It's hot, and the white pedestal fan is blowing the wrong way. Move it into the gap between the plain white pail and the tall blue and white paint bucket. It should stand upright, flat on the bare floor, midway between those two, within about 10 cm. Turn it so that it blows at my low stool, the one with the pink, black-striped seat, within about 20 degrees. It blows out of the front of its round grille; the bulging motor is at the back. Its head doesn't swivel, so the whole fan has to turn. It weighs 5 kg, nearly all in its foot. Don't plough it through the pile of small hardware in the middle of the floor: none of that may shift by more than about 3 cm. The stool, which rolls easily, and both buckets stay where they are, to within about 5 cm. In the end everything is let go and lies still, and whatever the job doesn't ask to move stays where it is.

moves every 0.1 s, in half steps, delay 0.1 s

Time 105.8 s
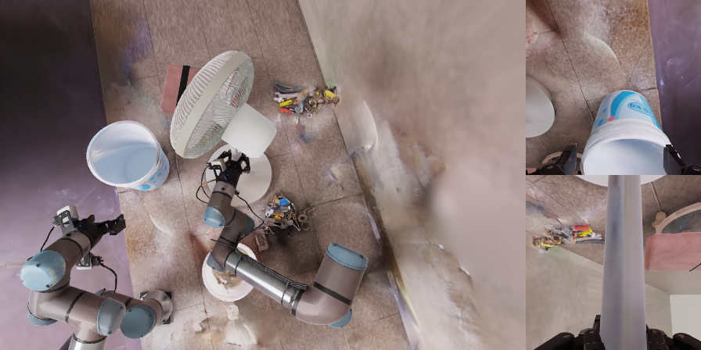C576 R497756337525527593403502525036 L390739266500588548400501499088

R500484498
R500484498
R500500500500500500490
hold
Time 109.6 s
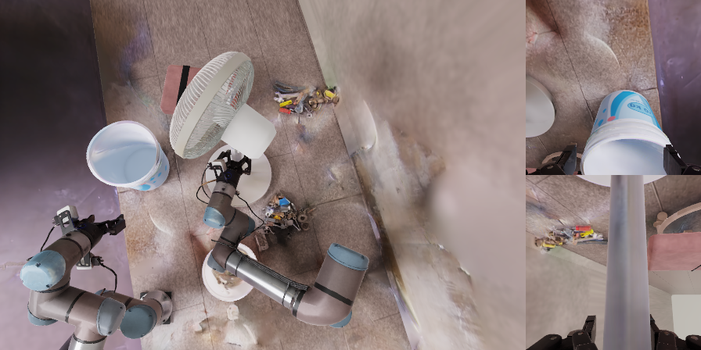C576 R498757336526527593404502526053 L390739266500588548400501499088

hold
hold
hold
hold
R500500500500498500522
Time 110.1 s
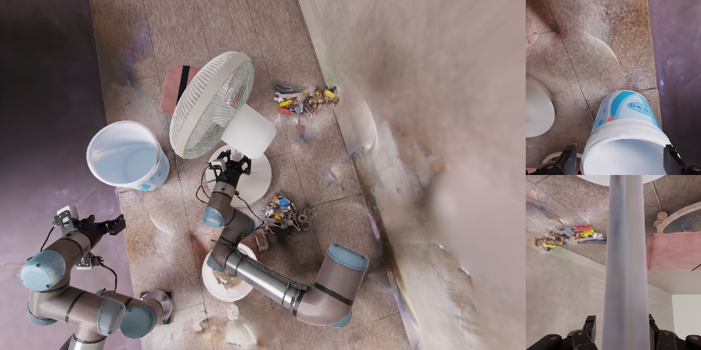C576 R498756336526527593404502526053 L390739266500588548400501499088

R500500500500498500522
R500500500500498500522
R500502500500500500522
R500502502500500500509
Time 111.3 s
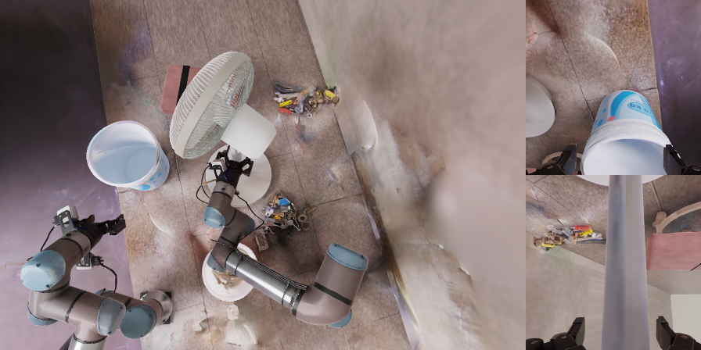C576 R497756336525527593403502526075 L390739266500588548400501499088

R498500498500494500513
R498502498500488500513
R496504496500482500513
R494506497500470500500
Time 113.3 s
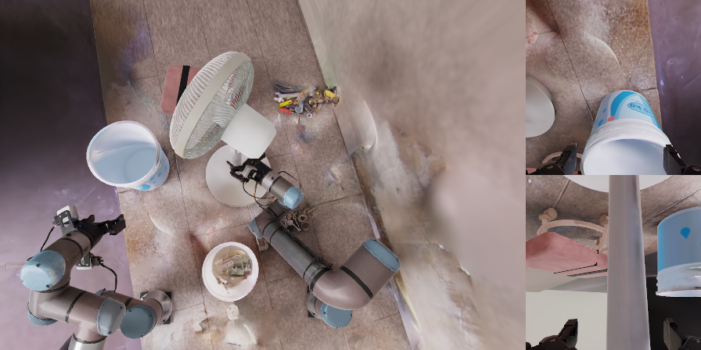C576 R490760332424527560438500421088 L390739266500588548400501499088

R496508482500420502500
R498508482500416502500
R500508482500414502500
R500506484500420502500
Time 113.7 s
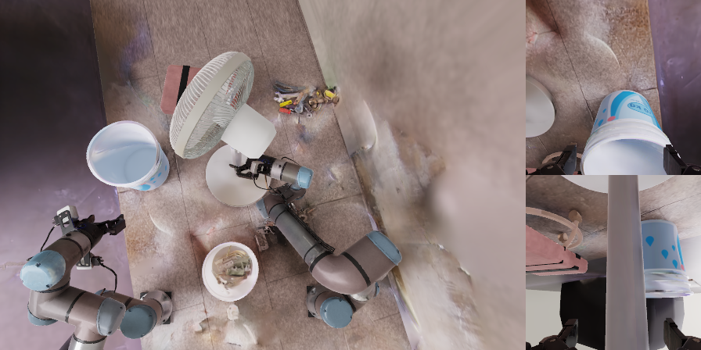C576 R489761330408527527472500404088 L390739266500588548400501499088

R502504486500426502500
R503502488500442502500
R503500492500456502500
R503500494500472502500
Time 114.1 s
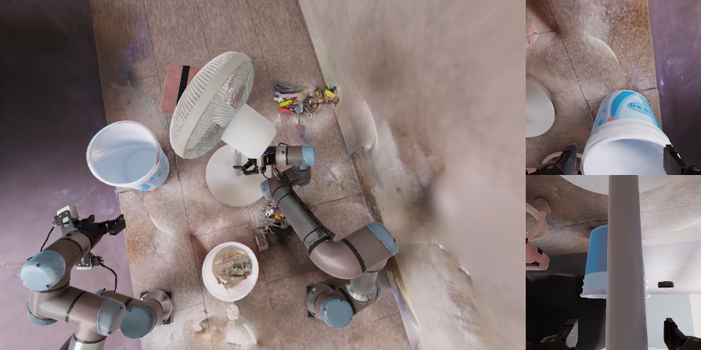C576 R489762328404526502498500400088 L390739266500588548400501499088

R502500496498484502500
R502500498498492500500
hold
hold
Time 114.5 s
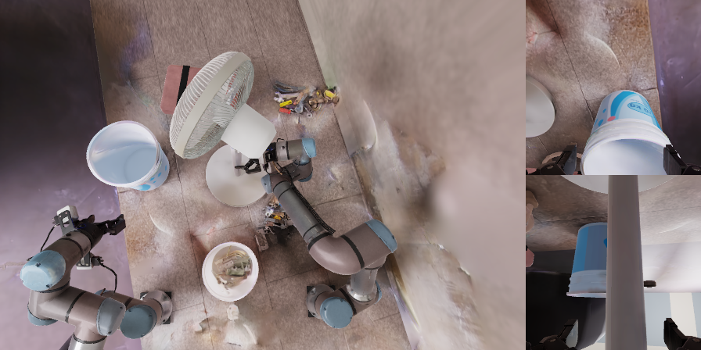C576 R489762328404526493507500400088 L390739266500588548400501499088

hold
hold
hold
hold
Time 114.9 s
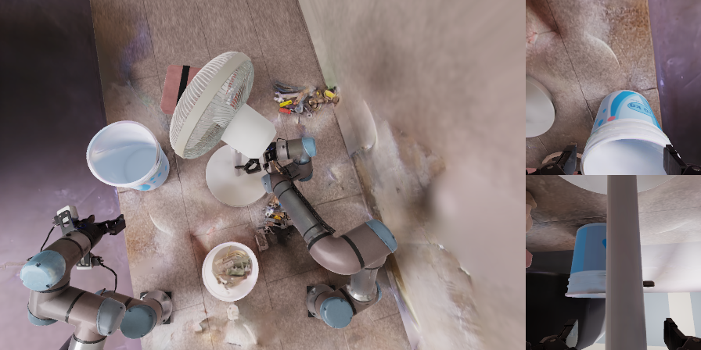C576 R489762328404526492508499400088 L390739266500588548400501499088

R498500498502500500487
R494502497502500500487
R493502495502500500472
R491502493500500500472
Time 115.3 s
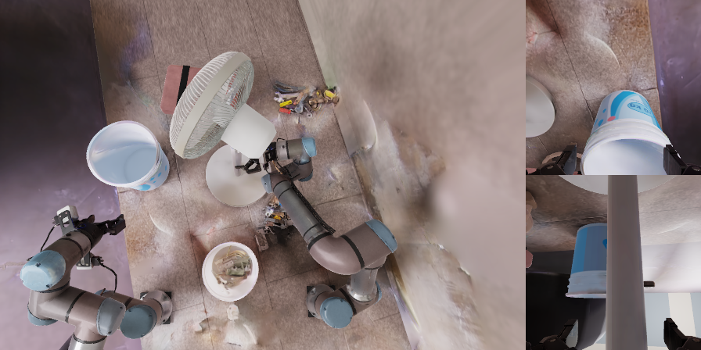C576 R489762328404526493508500400083 L390739266500588548400501499088

R493500495500500500471
R496498496500500500474
R498498496500500500477
R498496498500500500481
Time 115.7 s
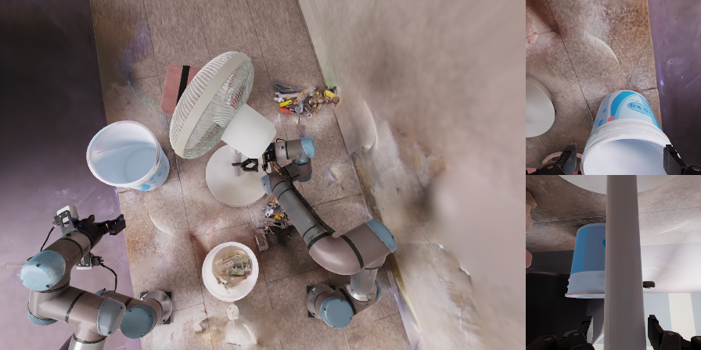C576 R489762327404526493507500400051 L390739266500588548400501499088

R498496498500500500483
R498496498500500500485
R500498500500500500460
R500498500500500500460
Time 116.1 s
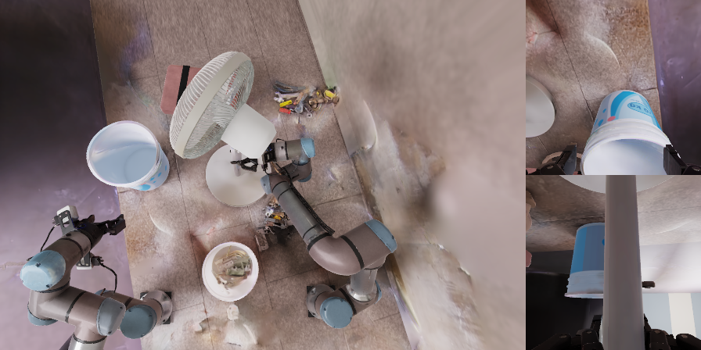C576 R488762327404526493508500400039 L390739266500588548400501499088

R500498502500500500464
R502498502500500500464
R502498502500500500464
hold
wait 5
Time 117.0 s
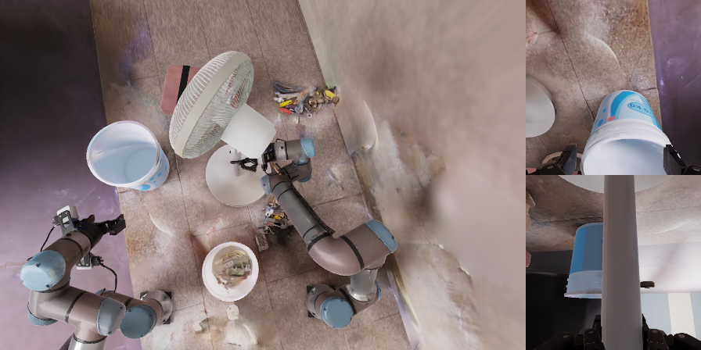C576 R488762327404526492508499400037 L390739266500588548400501499088

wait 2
R500496502
R500494502
R498494500
R496492498500502502490
R491492493498506500490
R487492489498508500490
R480492484498512500490
R476490478496514500490
R469490473496516502490
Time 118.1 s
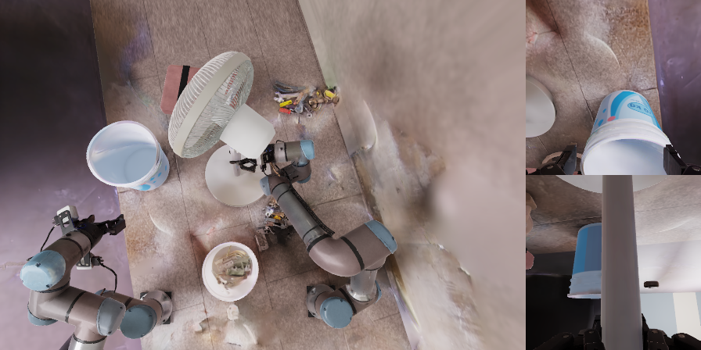C576 R487762327404527496504498400037 L390739266500588548400501499088

R460490468496520502490
R458488464498520502490
R458490464498520502490
R460490466500520502490
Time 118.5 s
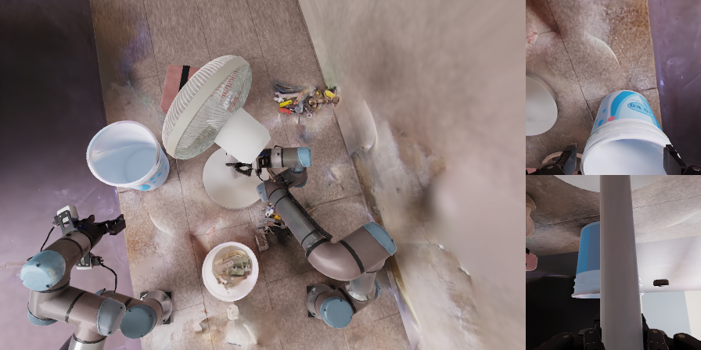C576 R483761323404527503495497400037 L390739266500588548400501499088

R460488466500520502490
R460488466502520502490
R462488468502520502490
R460488464502520502490
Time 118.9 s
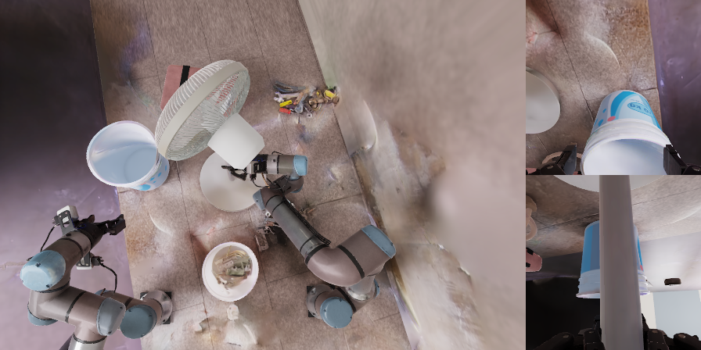C576 R479761320404527511487496401037 L390739266500588548400501499088

R462488466502518502490
R462488466502520502490
R453486459502524502490
R460486462502520502490
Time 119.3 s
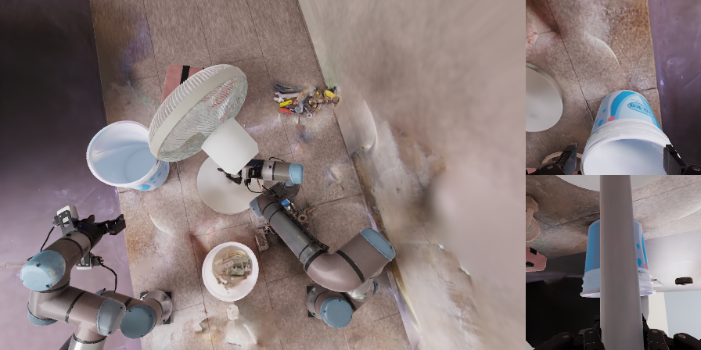C576 R475761318405527518480497402037 L390739266500588548400501499088

R464486468502518502490
R467486469502518502490
R465486470502518502490
R462486466502520502490
